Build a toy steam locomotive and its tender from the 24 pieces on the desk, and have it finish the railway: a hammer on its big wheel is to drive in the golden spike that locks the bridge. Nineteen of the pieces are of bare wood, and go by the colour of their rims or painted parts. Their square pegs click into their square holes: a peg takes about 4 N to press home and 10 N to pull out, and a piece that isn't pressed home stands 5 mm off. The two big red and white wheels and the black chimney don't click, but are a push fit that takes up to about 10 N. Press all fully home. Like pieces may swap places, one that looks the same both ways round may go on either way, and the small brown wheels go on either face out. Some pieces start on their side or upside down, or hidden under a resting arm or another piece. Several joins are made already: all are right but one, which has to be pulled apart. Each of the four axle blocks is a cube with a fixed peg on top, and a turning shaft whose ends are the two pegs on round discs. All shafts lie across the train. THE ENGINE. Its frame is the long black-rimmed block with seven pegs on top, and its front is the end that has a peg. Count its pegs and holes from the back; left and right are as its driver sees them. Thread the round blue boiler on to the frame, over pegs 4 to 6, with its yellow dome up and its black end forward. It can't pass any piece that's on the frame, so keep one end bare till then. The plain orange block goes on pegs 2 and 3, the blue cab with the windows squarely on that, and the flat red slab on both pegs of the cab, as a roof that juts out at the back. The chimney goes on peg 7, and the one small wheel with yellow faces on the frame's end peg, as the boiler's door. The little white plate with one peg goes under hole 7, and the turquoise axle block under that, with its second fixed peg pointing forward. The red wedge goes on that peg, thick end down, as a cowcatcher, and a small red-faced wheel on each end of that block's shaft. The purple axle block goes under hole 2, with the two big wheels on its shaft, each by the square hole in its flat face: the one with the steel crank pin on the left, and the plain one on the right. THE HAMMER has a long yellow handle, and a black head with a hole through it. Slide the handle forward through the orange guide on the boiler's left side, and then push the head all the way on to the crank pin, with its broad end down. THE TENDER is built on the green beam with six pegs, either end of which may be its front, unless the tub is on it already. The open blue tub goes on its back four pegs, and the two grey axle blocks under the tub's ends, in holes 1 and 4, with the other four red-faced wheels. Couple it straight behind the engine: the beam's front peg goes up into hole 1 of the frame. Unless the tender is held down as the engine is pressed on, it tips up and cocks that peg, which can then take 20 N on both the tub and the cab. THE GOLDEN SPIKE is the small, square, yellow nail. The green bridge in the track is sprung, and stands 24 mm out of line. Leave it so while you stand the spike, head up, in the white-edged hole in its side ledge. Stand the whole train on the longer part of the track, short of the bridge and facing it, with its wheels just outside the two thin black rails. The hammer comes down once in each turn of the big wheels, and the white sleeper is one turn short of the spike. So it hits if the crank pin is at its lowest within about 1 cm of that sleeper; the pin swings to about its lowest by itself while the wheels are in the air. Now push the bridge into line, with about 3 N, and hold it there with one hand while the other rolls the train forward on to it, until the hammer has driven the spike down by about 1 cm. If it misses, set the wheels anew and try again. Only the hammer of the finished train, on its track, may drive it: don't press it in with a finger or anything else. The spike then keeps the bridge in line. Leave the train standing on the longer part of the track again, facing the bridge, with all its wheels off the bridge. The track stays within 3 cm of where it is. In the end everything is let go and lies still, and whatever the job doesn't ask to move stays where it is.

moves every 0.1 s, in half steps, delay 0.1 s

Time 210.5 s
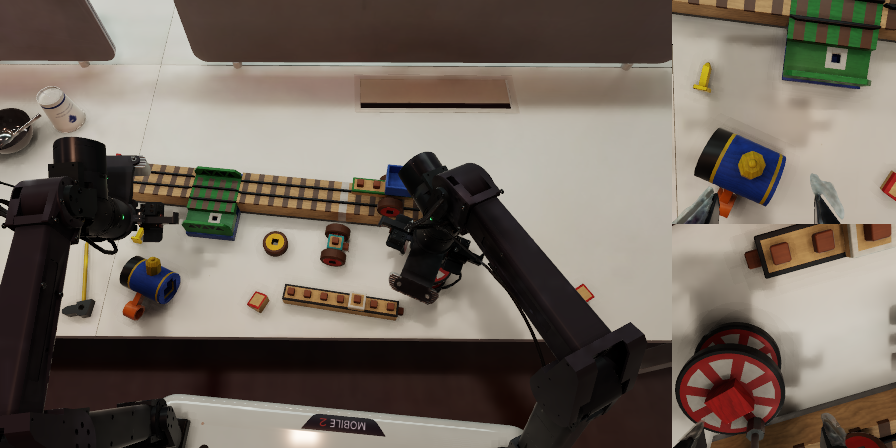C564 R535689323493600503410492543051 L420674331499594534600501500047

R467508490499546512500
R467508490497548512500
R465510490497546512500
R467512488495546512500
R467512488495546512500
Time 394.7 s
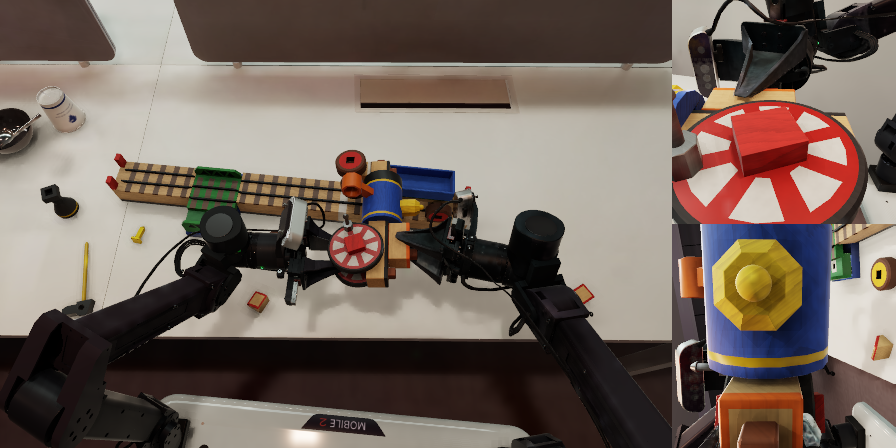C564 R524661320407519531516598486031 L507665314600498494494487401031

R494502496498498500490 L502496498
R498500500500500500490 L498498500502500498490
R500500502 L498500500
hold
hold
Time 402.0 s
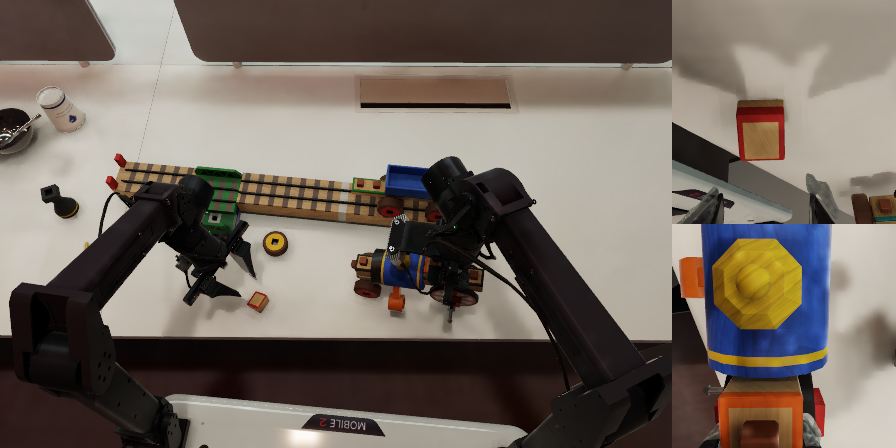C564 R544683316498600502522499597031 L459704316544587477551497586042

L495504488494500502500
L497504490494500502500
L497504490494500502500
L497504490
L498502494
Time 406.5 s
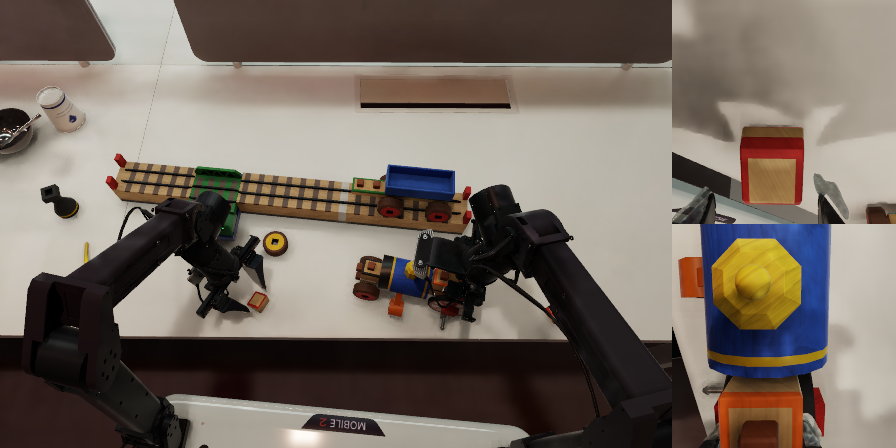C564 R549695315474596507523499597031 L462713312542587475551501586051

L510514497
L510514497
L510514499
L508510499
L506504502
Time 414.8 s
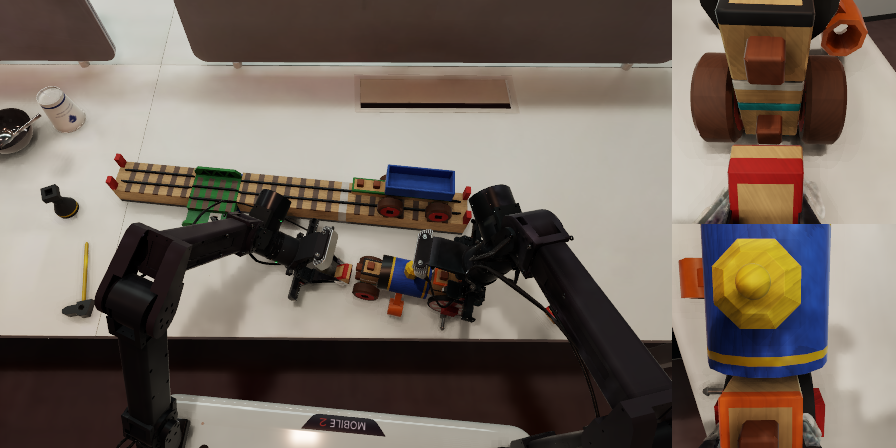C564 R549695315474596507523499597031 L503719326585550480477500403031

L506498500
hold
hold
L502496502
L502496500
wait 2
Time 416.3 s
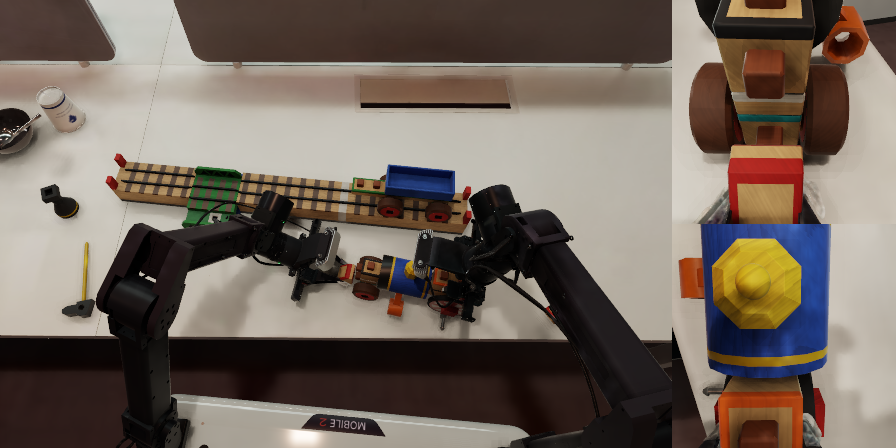C564 R549695315474596507523499597031 L504718326585549481478501403031

L510500497
L512500497
L516500497
R490498503500498506490 L522494494502504498490
R480498505503498510490 L523490490502506496490
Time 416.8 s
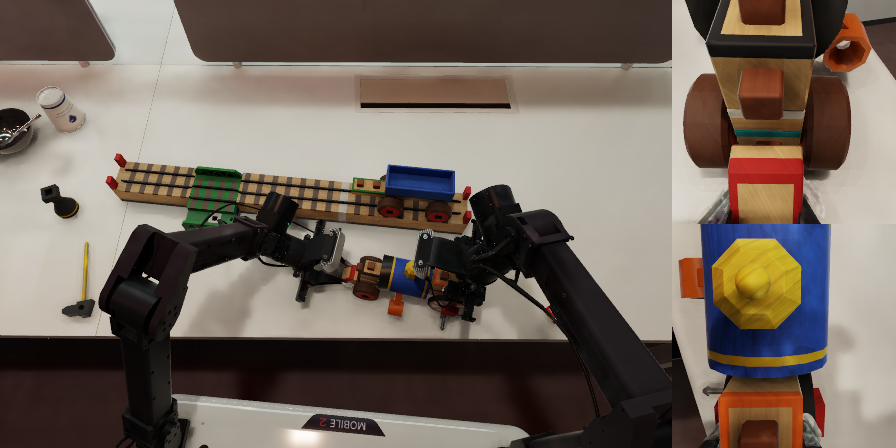C564 R549695315474596507523499597031 L506718325585549481478500403031

R474498506503496512490 L523488488502506494490
R468496506503496516490 L521484488499508492490
R469496508503496516490 L519486489499508492490
R469496508503496516490 L517486489499506490490
R476496506503496512490 L511488491499504492490
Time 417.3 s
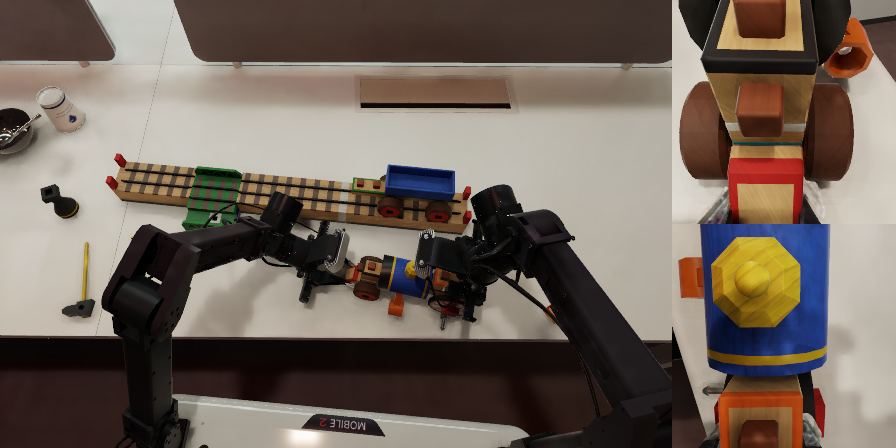C564 R549695315473596507523500597031 L508718325585549480477500403031

R482496505503498508490 L508490495502504494490
R488498505502498506490 L506494498502502496490
R494498502502500502490 L502496498500502498490
R500498502502500500490 L498500502500500500490
R502500502
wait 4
L500500500502500500514
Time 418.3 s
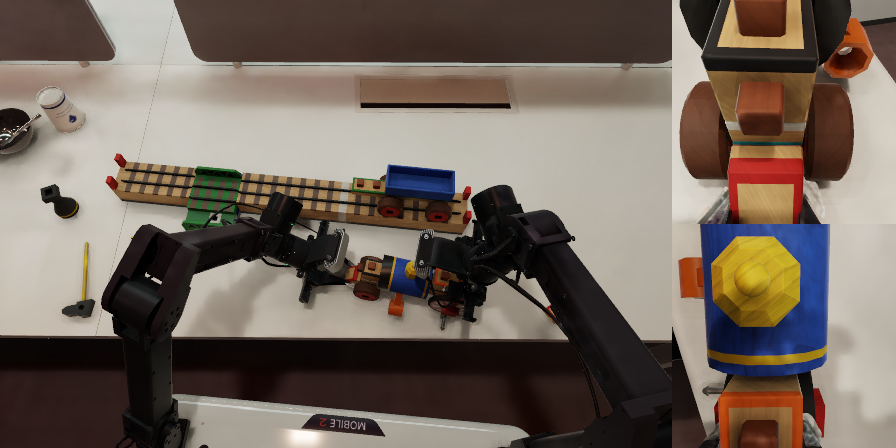C564 R549695315473596507523499597031 L508718325585549480477500403031

L500500500500500500513
L500500502500500500511
hold
hold
hold
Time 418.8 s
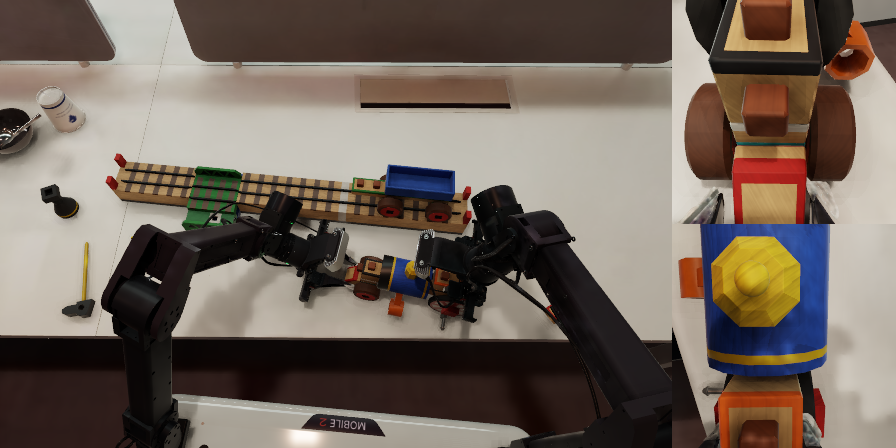C564 R549695315473596507523499597031 L508718325585549480477500403042

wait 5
L482492503502500502529
L462482507502500502529
L449470512502500502517
L445462514
L448460506510506503500
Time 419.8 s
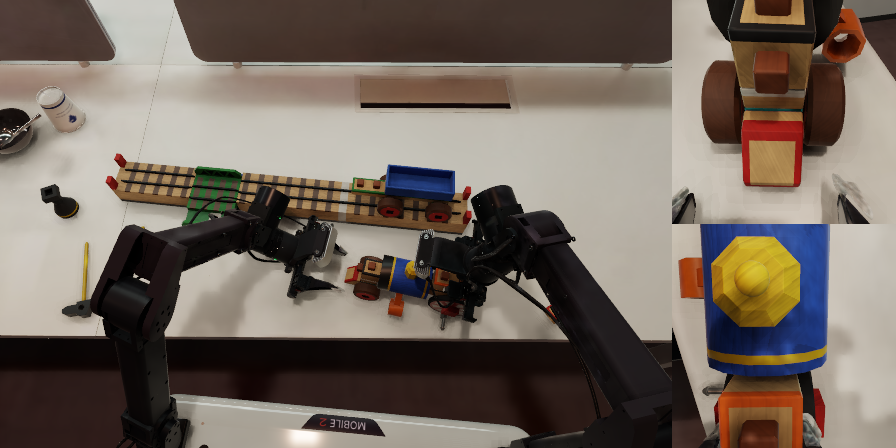C564 R549695315473596507523499597031 L501715327584550481478500402071

L448460500519508507500
L456466497529512514500
L460478499534514520500
L468488498534518524500
L470494498534518524500
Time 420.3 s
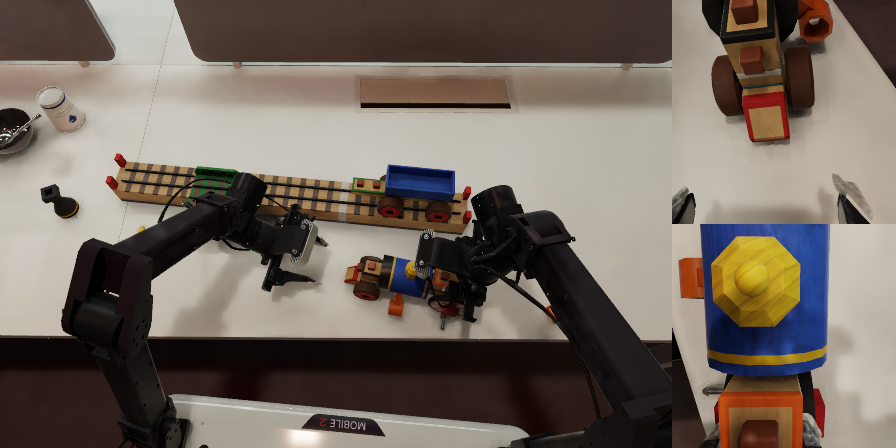C564 R549695315473596507523499597031 L491707327579559484469515406071

L474500500534518526500
L476502502534518526500
L476504504532520526500
L476504506532520526500
L476506508532520526500
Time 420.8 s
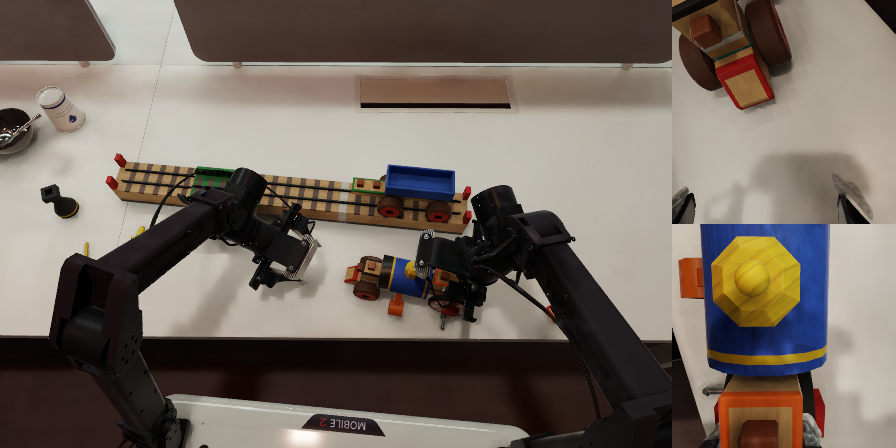C564 R549695315473596507523499597031 L486707328565575489452530418071

L477506510532520528500
L475506514530520528500
L475504516530522528500
L475506516528522528500
L477506516528522528500
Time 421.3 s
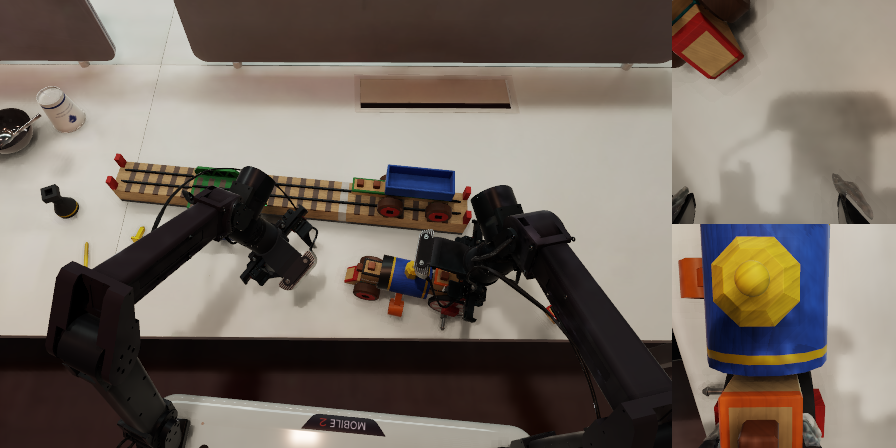C564 R549695315473596507523499597031 L482709330549587497433536435071

L475504518528522530500
L476502522526522530500
L474500524526522530500
L474500522524522530500
L472500522524522532500
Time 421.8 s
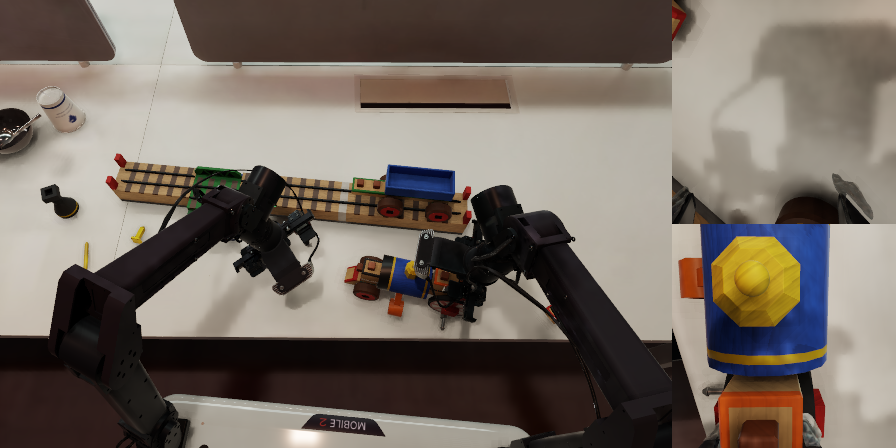C564 R549695315473596507523499597031 L478710334531595508416531456071

L472498522522524532500
L470496522523524534500
L470494522520522533500
L477496514514514523500
L479492512509512519500
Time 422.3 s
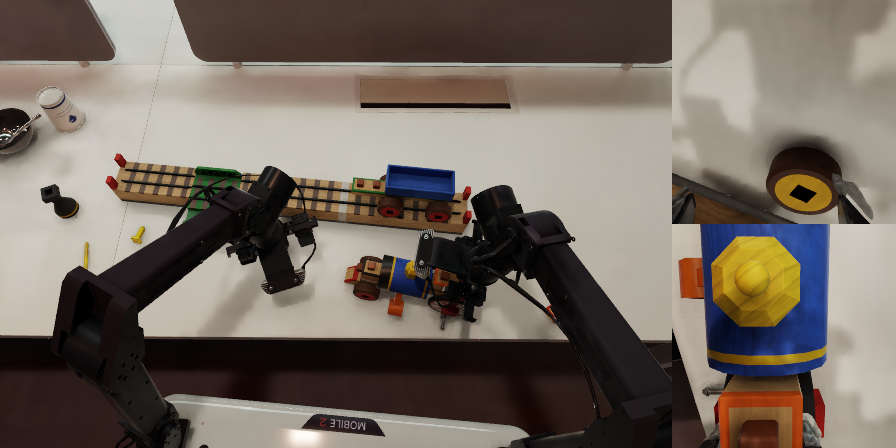C564 R549695315473596507523499597031 L473709338513597519404517477071

L481492509509512519500
L479490512510512521500
L481492509507508518500
L480490507507508518500
L478488508507510520500
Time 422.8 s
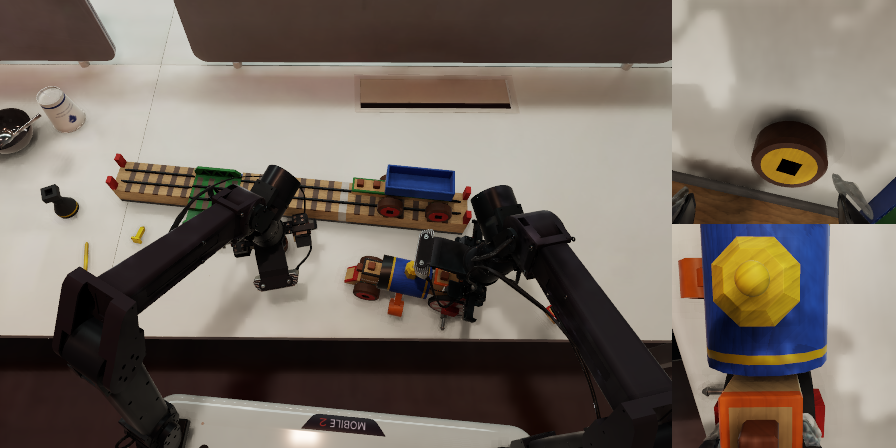C564 R549695315473596507523499597031 L470708340504597523401507486071

L482490505507508516500
L486494505505504510500
L490496503504500506500
L492496503
L492496503
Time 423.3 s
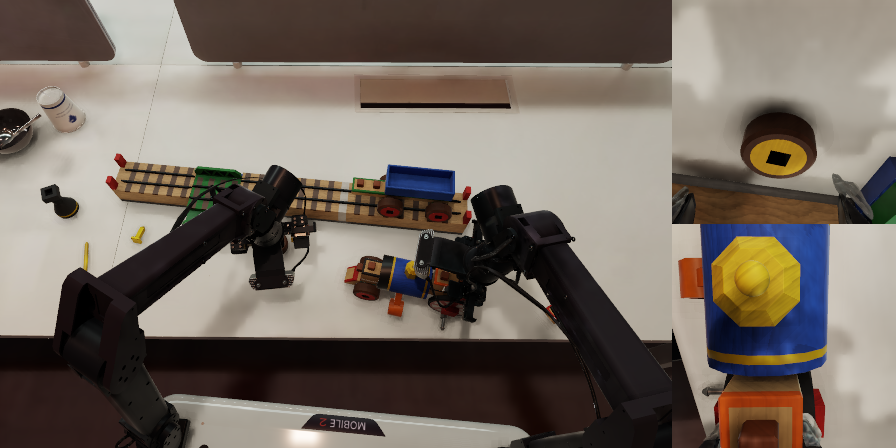C564 R549695315473596507523499597031 L469707340500597525400502491071

L492494503
L494496502
L496498502
hold
hold
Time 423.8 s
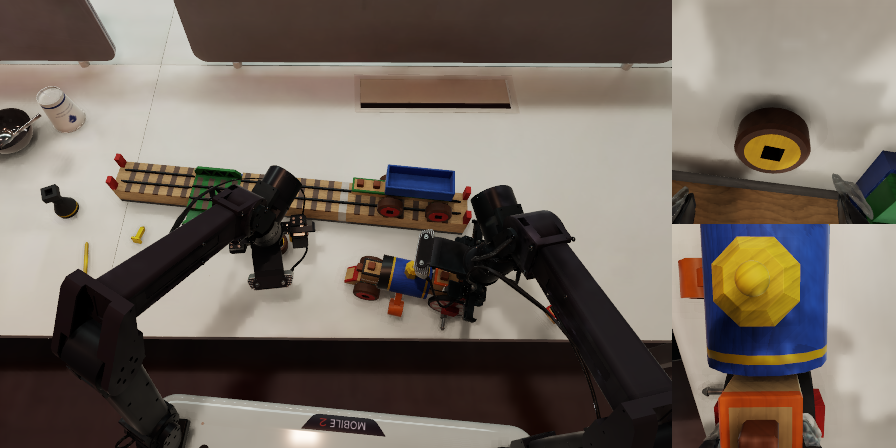C564 R549695315473596507523499597031 L468707341498596526400501491071

hold
L500522506
L499538510
L499536510
L499532510
L501530510
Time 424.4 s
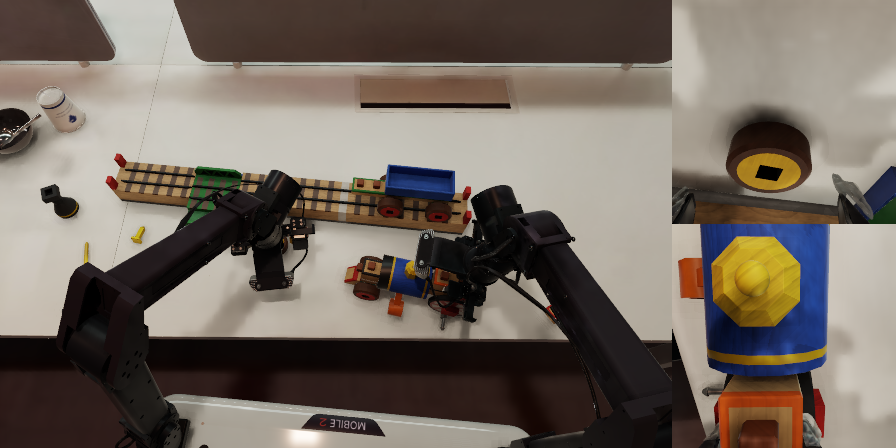C564 R549695315473596507523499597031 L468711342498596527400501490071

L501532508
L500522504
L500516504
L500518504
L500522504
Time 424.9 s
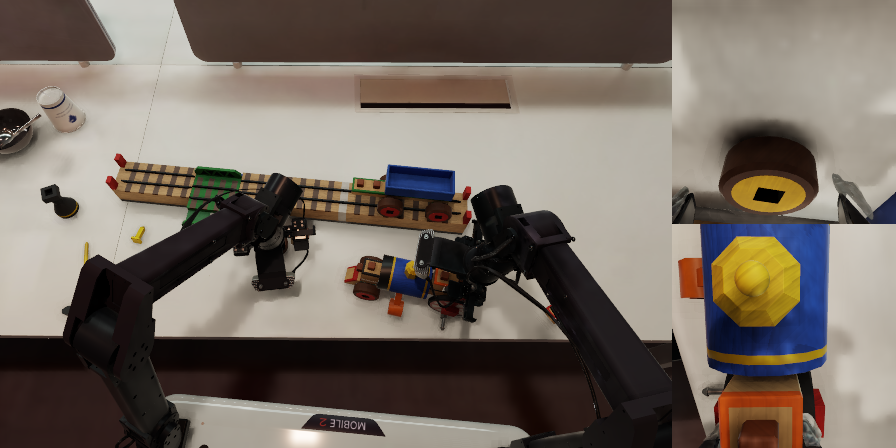C564 R549695315473596507523499597031 L468716343498596528400501490071

L500522504
L500520504
L500516504
L498510502
L498506500
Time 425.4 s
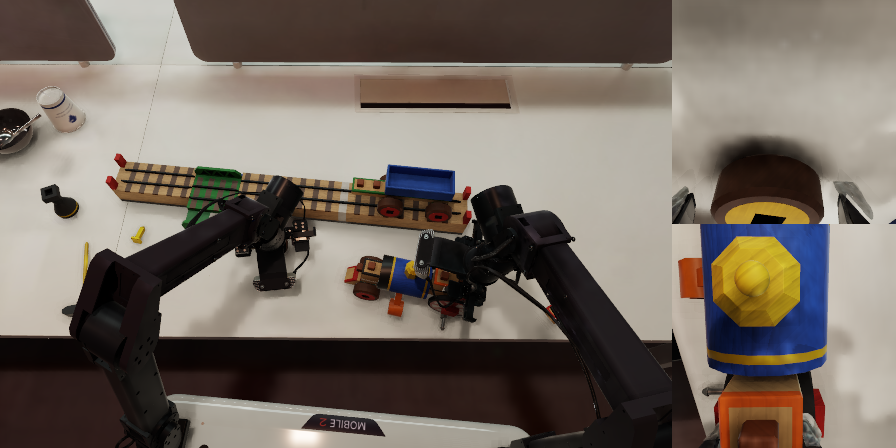C564 R549695315473596507523499597031 L468719344498596528400501490071

L500506500
L500506498
L500506498
L500504500
hold
hold
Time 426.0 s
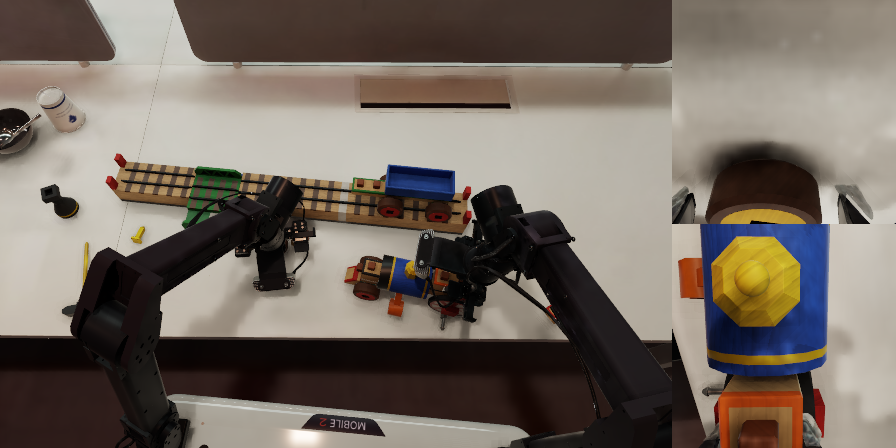C564 R549695315473596507523499597031 L467720344497596527400500490071

hold
L502500500498500500460
L502500500498500500460
L500500498498500500460
L500500498498500500460
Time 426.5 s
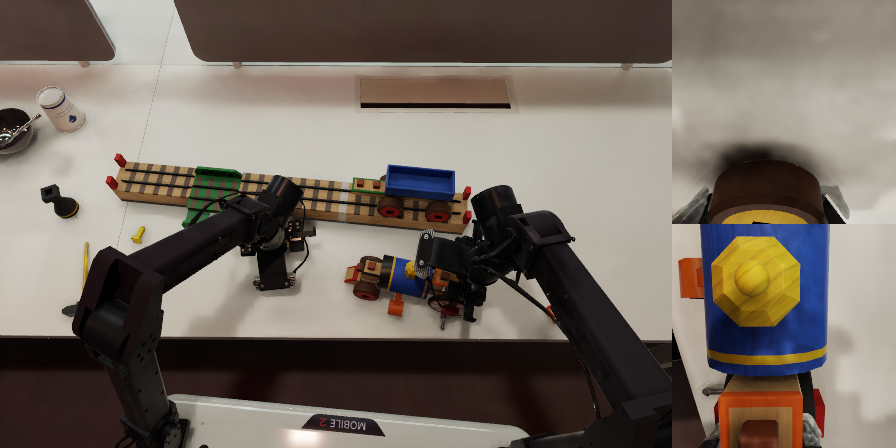C564 R549695315473596507523499597031 L468720344498596527400500490051

L500500498498500500460
L500500500500500500460
hold
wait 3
L498478500
L498456500
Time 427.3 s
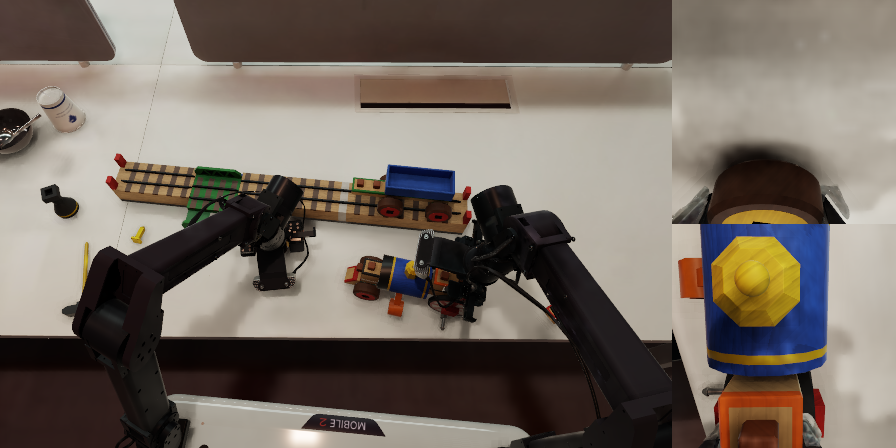C564 R549695315473596507523499597031 L468720344498597526400500490051

L500440496498498496490
L501436492496496494490
L505456480487492489490
L508474473481488483490
L514492467474484478490
